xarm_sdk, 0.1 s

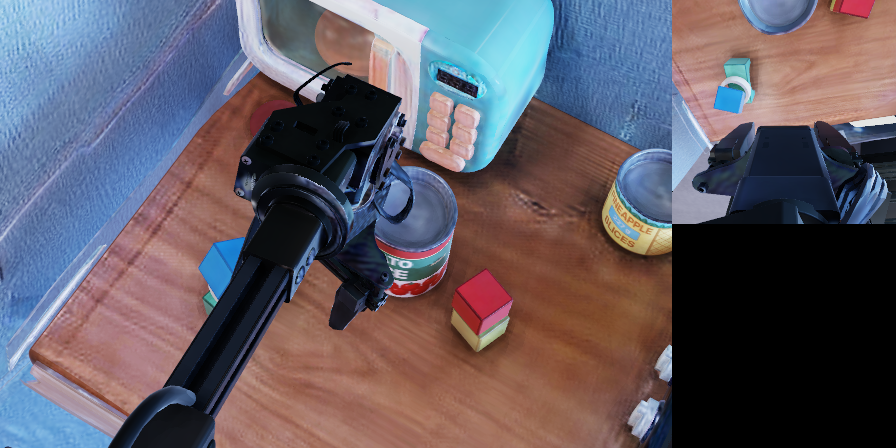R 324 78 144, -19 6 -98, -19 -98 -3, 52. Camera 94 -88 781, 37 24 -89, 55 -84 0
arm.set_servo_cartesian([324.0, 78.4, 143.8, -178.5, 11.4, -10.6])
arm.set_gripper_position(850)

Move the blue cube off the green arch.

arm.set_servo_cartesian([324.8, 113.7, 137.2, -178.8, 16.7, -15.2])
